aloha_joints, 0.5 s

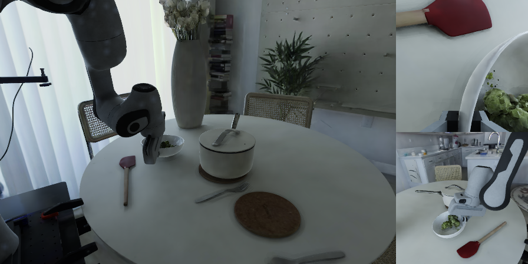R joints -11 32 25 -136 -2 180 -85, 514 167 64, 20 26 -95, 59 74 32, 9. Camera 189 -600 484, 51 77 -38, 83 -56 -1
[-0.187, 0.564, 0.433, -2.378, -0.031, 3.145, -1.491, 0.11]

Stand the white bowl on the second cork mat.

[-0.270, 0.411, 0.478, -2.609, 0.075, 3.290, -1.366, 0.00]
